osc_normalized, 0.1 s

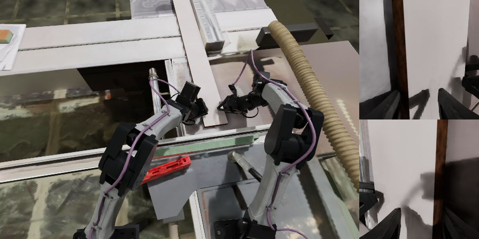R 467 -238 -1, 17 64 -75, 10 -77 -63, 39. L 458 -145 -1, 31 -60 -74, 8 -76 64, 35. Camera 94 5 708, 42 -6 -90, -7 -100 3

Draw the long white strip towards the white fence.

[-0.032, -0.003, -0.001, 0.005, 0.020, 0.009, 0.14, -0.049, -0.014, 0.010, -0.010, 0.019, -0.029, 0.24]
